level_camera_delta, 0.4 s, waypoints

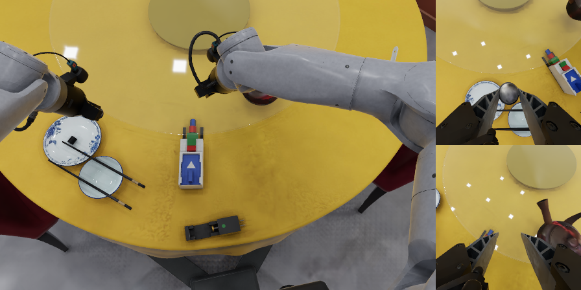R -6 703 449, -22 91 36, 86 0 52, 41. L -303 691 367, 15 95 27, 88 0 -48, 34. Camera 856, 0 93 38, 100 0 0

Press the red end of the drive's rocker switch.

R494506488500500500496 L500500500499500500488
